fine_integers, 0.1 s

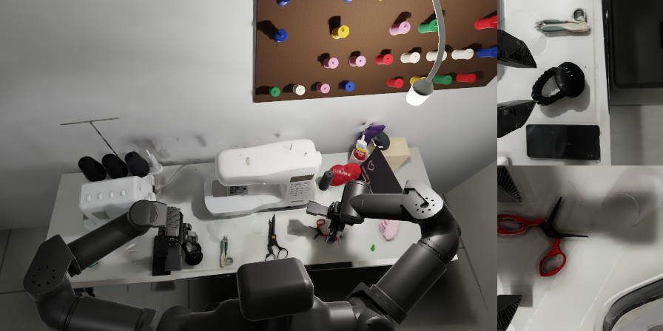R 356 -303 11, 1 0 -100, 93 -36 1, 103. L 293 264 148, 0 0 -100, 1 100 0, 42. Camera 20 45 1293, 45 -2 -89, -5 -100 -1
35561,-30314,1139,25879,17708,34,10327,29261,26428,14788,123,31370,-38,4227

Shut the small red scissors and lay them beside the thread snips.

35441,-29799,1128,25384,18506,-73,10306,29270,26437,14784,133,31359,-55,4280
